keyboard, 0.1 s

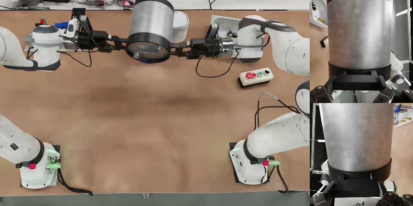R 122 866 661, -100 2 -5, 1 99 16, 77. L -143 865 691, 100 0 -8, -1 -99 -16, 78. Camera 1250, 2 91 42, 100 -2 0

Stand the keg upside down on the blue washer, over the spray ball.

R> f1 w13 i5 q1 x40 L> w10 i5 q1 x41
